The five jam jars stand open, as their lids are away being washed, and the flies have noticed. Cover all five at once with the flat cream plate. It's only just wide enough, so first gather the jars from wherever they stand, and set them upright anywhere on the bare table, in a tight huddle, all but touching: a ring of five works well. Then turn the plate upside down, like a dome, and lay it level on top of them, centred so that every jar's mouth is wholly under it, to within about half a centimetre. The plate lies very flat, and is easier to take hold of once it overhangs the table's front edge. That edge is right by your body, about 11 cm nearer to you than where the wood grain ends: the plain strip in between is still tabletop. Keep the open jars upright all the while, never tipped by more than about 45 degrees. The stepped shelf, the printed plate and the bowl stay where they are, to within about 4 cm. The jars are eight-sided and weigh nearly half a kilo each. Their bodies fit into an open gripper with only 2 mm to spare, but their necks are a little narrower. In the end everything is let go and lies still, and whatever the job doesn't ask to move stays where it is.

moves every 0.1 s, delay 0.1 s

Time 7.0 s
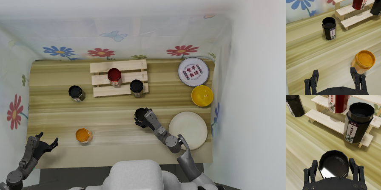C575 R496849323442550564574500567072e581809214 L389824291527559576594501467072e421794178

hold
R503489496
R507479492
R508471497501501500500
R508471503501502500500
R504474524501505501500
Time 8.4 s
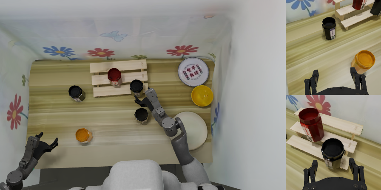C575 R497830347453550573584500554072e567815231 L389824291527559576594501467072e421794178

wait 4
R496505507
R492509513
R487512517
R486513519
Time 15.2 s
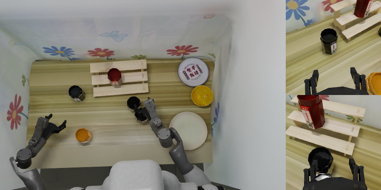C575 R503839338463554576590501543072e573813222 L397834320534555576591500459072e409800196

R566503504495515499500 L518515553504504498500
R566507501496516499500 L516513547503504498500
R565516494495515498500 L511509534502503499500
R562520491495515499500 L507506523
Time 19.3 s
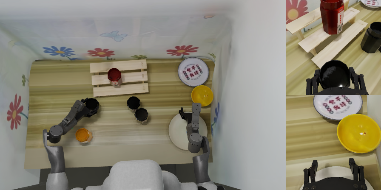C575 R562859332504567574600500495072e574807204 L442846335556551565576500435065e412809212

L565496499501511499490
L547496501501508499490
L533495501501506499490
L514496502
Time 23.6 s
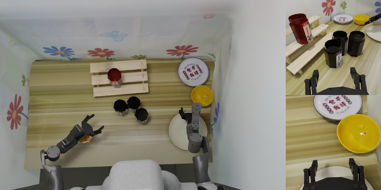C575 R562859332504567574600500495072e574807204 L439839307571531563566500425072e413799189

L441505460492499509500
L446502462492499509500e473459478
L451502465493499509500e473457481
L464504472494500508500
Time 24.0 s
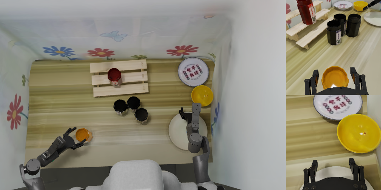C575 R562859332504567574600500495072e574807204 L418840291566546560567500426072e406787181

L476502482496500504500
L489500492e491486497
L496500498e492489499
hold
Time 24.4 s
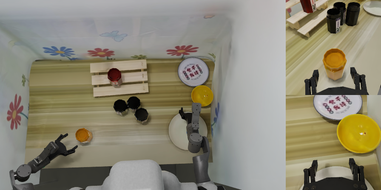C575 R562859332504567574600500495072e574807204 L412841286564550558567500426072e402780179

hold
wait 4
L506504504
L512509508
L517512512
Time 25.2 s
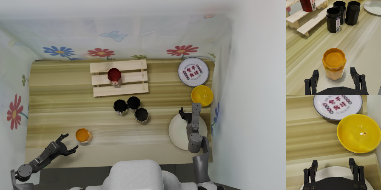C575 R562859332504567574600500495072e574807204 L414843288564550558568500426072e401780180

L519512514e493503509
L518511514e493503510
L518510512
L514509511
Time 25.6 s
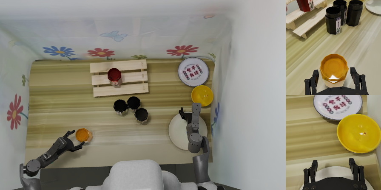C575 R562859332504567574600500495072e574807204 L421848293564550558567500426072e400782183

L511507510
L506504506500500501472
L502501503500500501472
L501500501500500500480
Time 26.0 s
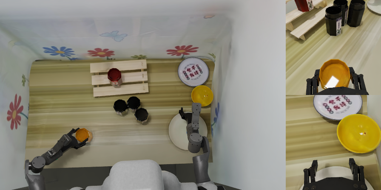C575 R562859332504567574600500495072e574807204 L424849296564550558568500426064e399784184

L501500501500500500480
L501500501500500500480
hold
L501490500
L502480500
L513479503501503500490
L523484505501505500490
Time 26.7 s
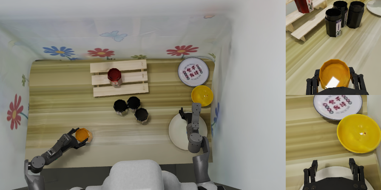C575 R562859332504567574600500495072e574807204 L425845296564551557567499426064e399783184

L540490507501507499490
L553492510502509499490
L564494511502511499490
L566494512502512499490
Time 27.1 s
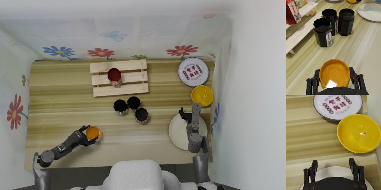C575 R562859332504567574600500495072e574807204 L447844300571551548557499418064e397787191

L568495512501512499490
L568496512501512499490
L563497511502511499490e511529534
L557499511502510499490e516529532
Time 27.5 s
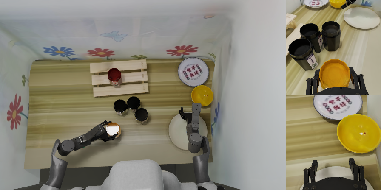C575 R562859332504567574600500495072e574807204 L469845304576552538545499411064e397794201

L542498508501507498490
L528497506501505498490
L513498504
L505497503
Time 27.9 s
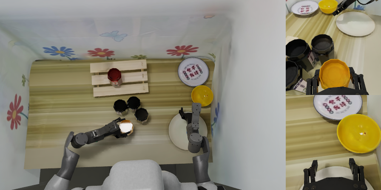C575 R562859332504567574600500495072e574807204 L481846306580551532538499408064e401801209

L501497502
L501497501
L502497501
L501497501
L501497501
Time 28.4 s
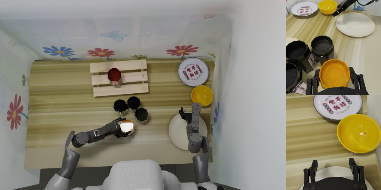C575 R562859332504567574600500495072e574807204 L482845306580551532538499408064e401801210

hold
hold
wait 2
L510505502
L520510503
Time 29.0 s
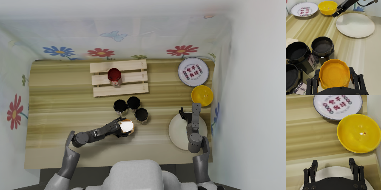C575 R562859332504567574600500495072e574807204 L483845307580550533538500407064e402802210

L518512502
L511511501
L504508501500500501514
L502504500500500500509
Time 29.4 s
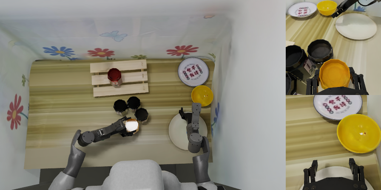C575 R562859332504567574600500495072e574807204 L488849308580550532538499407065e405805212

L500502501500499500507
L499504499
L498504499
L498505498
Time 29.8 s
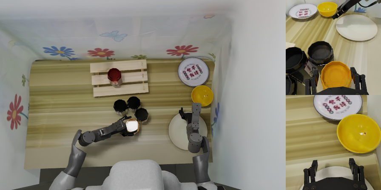C575 R562859332504567574600500495072e574807204 L489848308580549533538500408071e405805212

L499504499
L499503499
hold
hold
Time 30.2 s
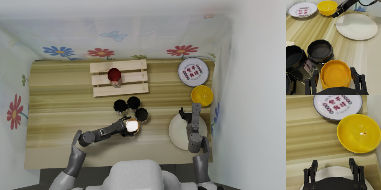C575 R562859332504567574600500495072e574807204 L488849308580550533538500408071e404804212

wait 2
L496491498
L492481497
L487473500
L485471503502500499500
L482475519504497495500
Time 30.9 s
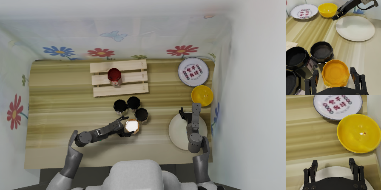C575 R562859332504567574600500495072e574807204 L483839309581548534539500408071e403803212

L481480532504494492500
L476482547505491490500
L473479554506490488500
L470478557504490492500
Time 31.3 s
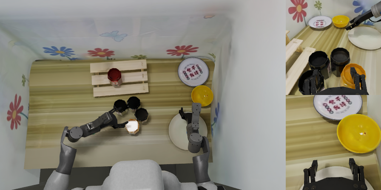C575 R562859332504567574600500495072e574807204 L473832326581535547550500413071e404805217

L470478557502490496500
L471476558499490503500e505505538
L472477557495490508500e501500546
L476474553495491509500
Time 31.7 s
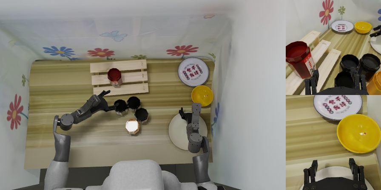C575 R562859332504567574600500495072e574807204 L460825347572542556562498422071e404805230

L478478547496493509500
L484483534498495506500
L489487523499497504500
L495494511
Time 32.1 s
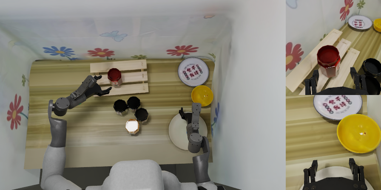C575 R562859332504567574600500495072e574807204 L454820359564550558567500426071e403803242

L499496505
hold
hold
hold
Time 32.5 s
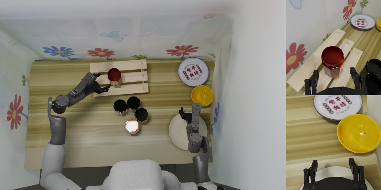C575 R562859332504567574600500495072e574807204 L454819360564550558567500426071e403803244

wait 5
L506504505
L512508511
L518511516
L519512518
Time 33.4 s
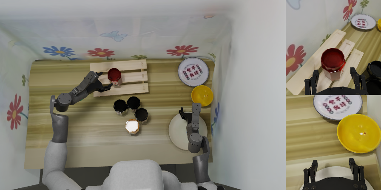C575 R562859332504567574600500495072e574807204 L457822364564550558567500426071e406803247

L519511516
L517511515
L514509512
L511508510
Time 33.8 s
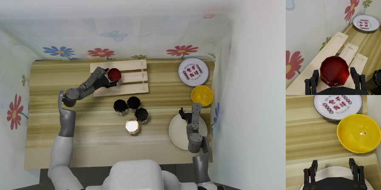C575 R562859332504567574600500495072e574807204 L464827370564550558567500426071e410804252

L506504506500499500472
L502501503500499500472
L500500501500500500479
L500500500500500500479
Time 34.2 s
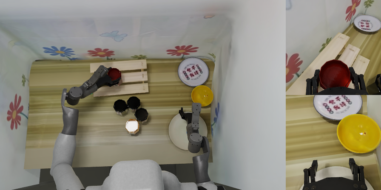C575 R562859332504567574600500495072e574807204 L465828371564550558567500426065e412804254

L500500500500500500479
hold
L500489496
L500479493
L500465485
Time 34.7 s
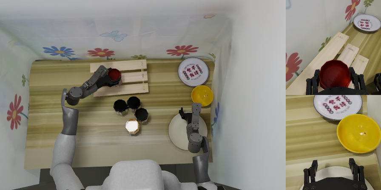C575 R562859332504567574600500495072e574807204 L465826370563552558568499426065e411804253

L500458477502502499490
L499454465502504499490
L497452458501504500490
L497461452501505500490
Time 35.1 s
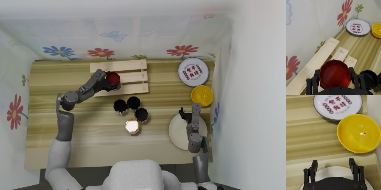C575 R562859332504567574600500495072e574807204 L465807354566551555564499423065e404803245

L497472448502505500490
L496486441501505500490
L496492436501506500490
L496507438500507500490
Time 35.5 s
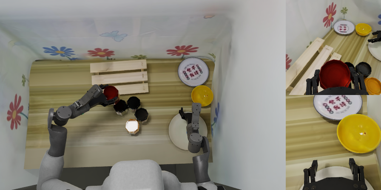C575 R562859332504567574600500495072e574807204 L465802333570550551559500419065e400802231

L496518442500507500490
L496535456500504500490
L497546468
L499558481
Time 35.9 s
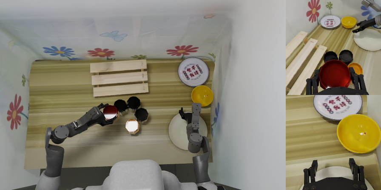C575 R562859332504567574600500495072e574807204 L464814316573550547553502415065e399800211

L500563489
L501560494
L501554496
L501538498
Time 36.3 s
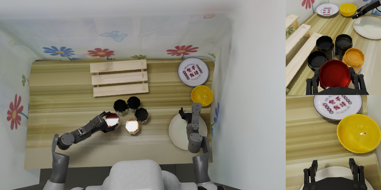C575 R562859332504567574600500495072e574807204 L464838313573550547554501416065e403800203

L501525499
L501510500
L501501501
L501497502
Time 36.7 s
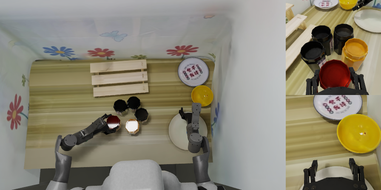C575 R562859332504567574600500495072e574807204 L464846312573551546554500416065e405801202

L501497502
L501497502
L501497502
L501497501
L501498501
hold
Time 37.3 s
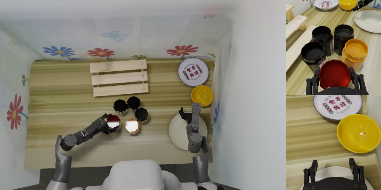C575 R562859332504567574600500495072e574807204 L464845312573550546554500416065e405801203

hold
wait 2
L507502502
L513505505
L517508506
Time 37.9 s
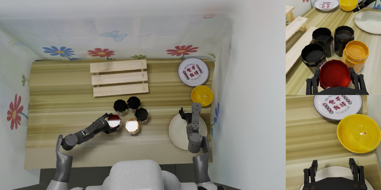C575 R562859332504567574600500495072e574807204 L467846314573550547554500416065e406803204

L517509506
L512508504
L505508501
L501506500499500500514
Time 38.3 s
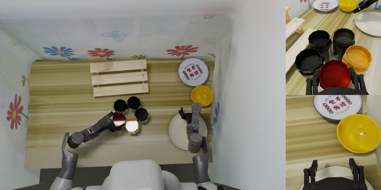C575 R562859332504567574600500495072e574807204 L471848316573550547554500416065e408805206

L500503500499500500508
L500501500500500500507
L499503498
L499504498
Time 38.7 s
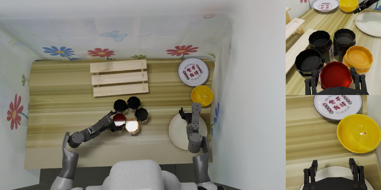C575 R562859332504567574600500495072e574807204 L472848316573549547554500416072e408805206

L499504499
L499503499
L500502499
hold
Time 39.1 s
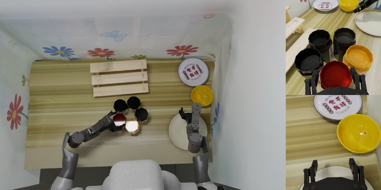C575 R562859332504567574600500495072e574808204 L472849316573550547554500416072e408805206

hold
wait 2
R501511504 L496489497
R502521507 L491478495
R503529509 L483473495
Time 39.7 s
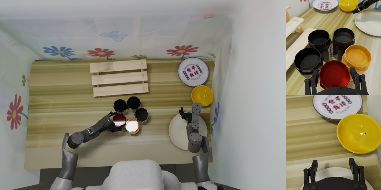C575 R562863333504567574600500495072e574808205 L470845315573550546554499416072e407804205

R503530510 L477474495
R502521500 L461483499
R500510490 L448491502
R499505482 L441496504
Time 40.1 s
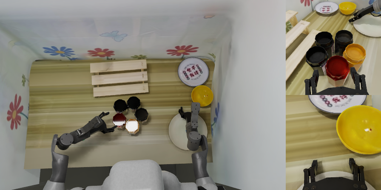C575 R563871334504567574600500495072e574808206 L457838313574549546553500415072e402799203

R498502479 L441496503
R497501472 L455497503
R497501466 L468498503
R497502461 L485498501e488489503
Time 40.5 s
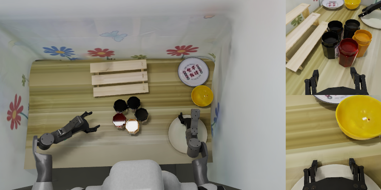C575 R562871324504567575600500495072e575804198 L439837313573550546554500416072e397794202

R497502460 L494499501e488488502
R497502460
R497502460
R497502466
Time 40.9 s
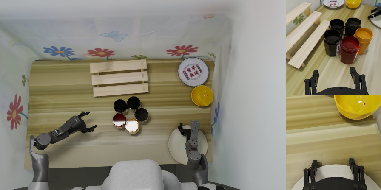C575 R561871307504566575600500495072e575796186 L437837313573550546554500416072e394791203

R498502472 Le493493502
R499501485 Le493493502
R499501494
hold
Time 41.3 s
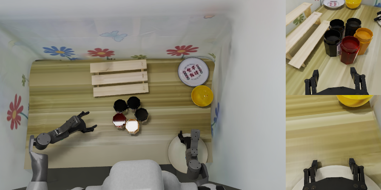C575 R561872302504567574600500495072e576792181 L437837313573550546554500416072e393790203

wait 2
R500489501
R500478502
R500475491502503505500
R499479479504505509500
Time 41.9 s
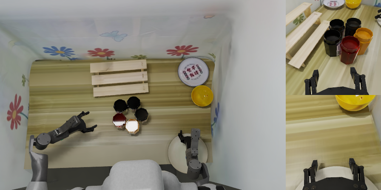C575 R561865302503566575600503494072e575787178 L437837313573550547554500416072e392790203

R497489457505509515492
R496495442506512520492
R497500431505513522489
R497501429505514522493
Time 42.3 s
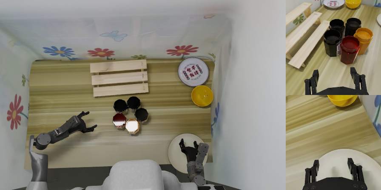C575 R559859279497556582591536479061e571769166 L437837313573550547554500416072e392790203

R497501429505514522489
R496502429505513523492e503462491
R496504433505514524489e510475496
R494506437506513524492
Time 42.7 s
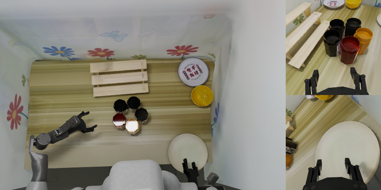C575 R559858257496548588570564468050e568758161 L437837313573550547554500416072e392790203

R495509453507513524494
R497513466506513523500
R498516483508515525500e500526506
R499520492509516527500e500534509
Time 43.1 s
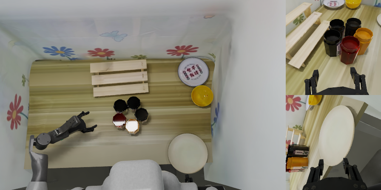C575 R559861242500538593534587464045e568760162 L437837313573550547554500416072e392790203

R496520499509512523500
R498518501507511519500
R499513502505508514500
R500508501503505509500e503514506
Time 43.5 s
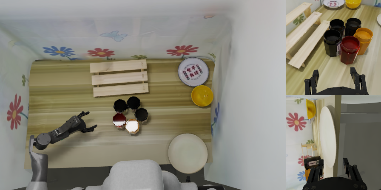C575 R558868241505530595502595470045e566770165 L437837313573550547554500416072e392790203

R500504501501502504500e506507504
R498501501
hold
hold
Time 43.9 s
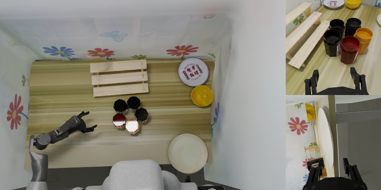C575 R558869242506530595498596471045e567773166 L437837313573550547554500416072e392790203

hold
R501503509
R503506518
R503506525
R504506527
R504505523
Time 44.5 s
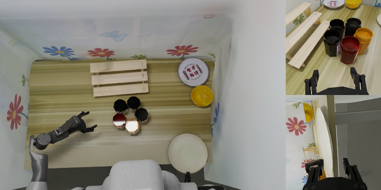C575 R558872250505530595498595470045e568776168 L437837313573550547554500416072e392790203

R504504520
R502503511501501500460e509508506
R502500505501501500460e509505504
R498500501500500500469
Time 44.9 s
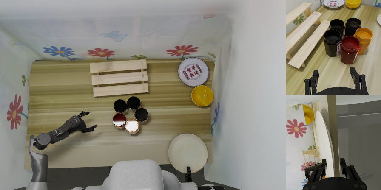C575 R559873254506529596498596471008e569778169 L437837313573550547554500416072e392790203

R500500500500500500488
hold
hold
hold
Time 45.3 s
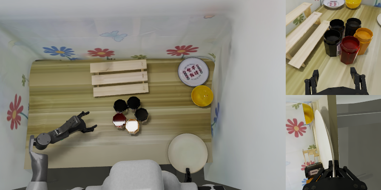C575 R559872254506529596500596471004e571777169 L437837313573550547554500416072e392790203

hold
R498488503500497495497
R495477505501495490497
R492470509502491482497
R490471511502488477497
R490471516504487473497
